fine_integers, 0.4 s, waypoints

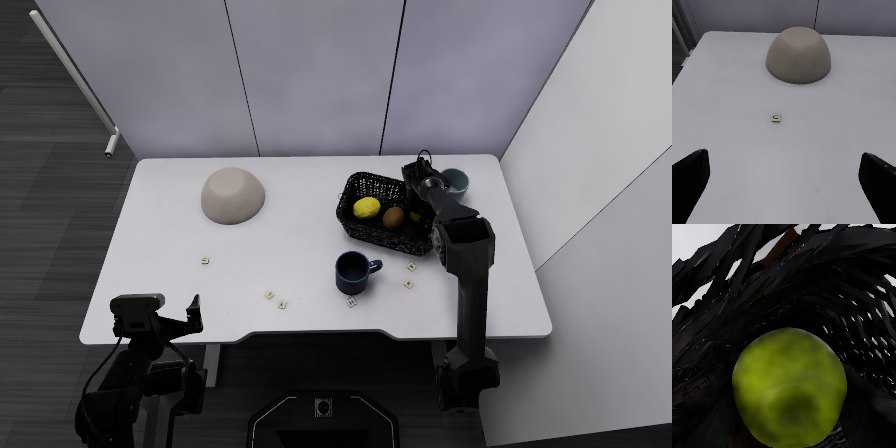R 450 -278 39, 7 -24 -97, -80 -59 9, 55. L 127 299 222, 85 6 -52, 5 -100 -3, 100. Camera -142 -29 946, 53 -1 -85, -1 -100 0
45019,-27796,3852,26405,-13096,2504,5527,12678,29883,22170,-26982,-417,-15100,9980

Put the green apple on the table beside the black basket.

45084,-27399,4696,26549,-13000,2539,4680,12685,29870,22180,-26985,-418,-15108,9980
